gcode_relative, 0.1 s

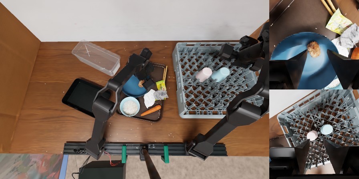R 421 -432 229, 29 2 -96, -39 -91 -14, 39. L 393 -2 63, 2 -20 -98, -81 -57 10, 55. Camera 63 38 798, 35 2 -94, 0 -100 -2

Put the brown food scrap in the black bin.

T1 G91 G1 X0.0 Y0.0 Z0.0 A0.0 B0.0 C0.0 S40.1
T2 G91 G1 X0.1 Y0.4 Z-1.3 A0.0 B0.0 C0.0 S57.4
